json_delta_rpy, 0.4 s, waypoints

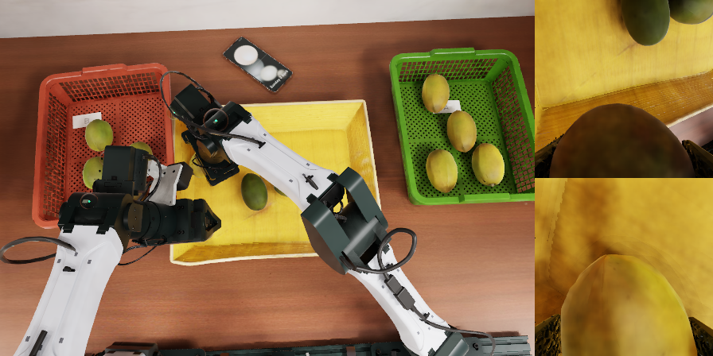R 406 147 39, 17 28 -94, -84 -46 -29, 74. L 236 144 147, 14 -51 -85, -8 -86 50, 65. Camera 41 24 898, 35 0 -94, -4 -100 -1

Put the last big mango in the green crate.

{"right": {"position": {"x": -4.0, "y": -0.8, "z": -2.4}, "rotation": {"roll": -0.1, "pitch": 1.4, "yaw": 0.3}, "grip": 0.66}, "left": {"position": {"x": 0.0, "y": -0.1, "z": 0.0}, "grip": 0.67}}
